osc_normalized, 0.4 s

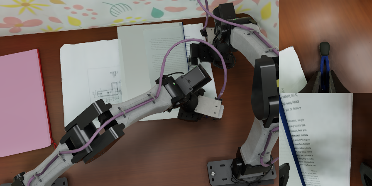R 353 -251 25, 0 25 -97, -8 -97 -25, 89. L 186 -226 14, -26 -55 -79, -92 39 3, 10. Camera 12 -4 1018, 25 -3 -97, -10 -99 0

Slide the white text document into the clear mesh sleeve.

[0.015, -0.055, 0.061, 0.432, -0.064, -0.124, -1.00, 0.000, 0.000, 0.000, 0.000, 0.000, 0.000, 1.00]
